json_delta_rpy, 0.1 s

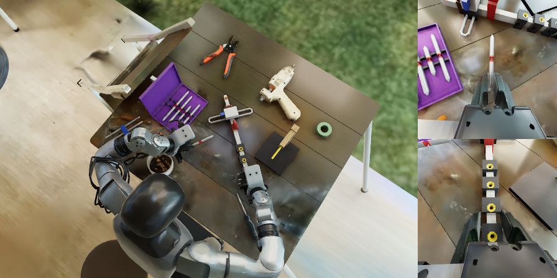R 319 -100 15, 43 56 -70, 78 -62 -2, 32. L 280 117 35, 56 -36 -75, -45 -89 9, 7. Camera 51 -151 1237, 23 19 -96, 61 -79 -1

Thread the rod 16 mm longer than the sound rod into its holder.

{"right": {"grip": 0.39}, "left": {"position": {"x": -3.3, "y": -15.3, "z": -0.9}, "rotation": {"roll": -2.2, "pitch": 1.3, "yaw": -1.7}, "grip": 0.00}}
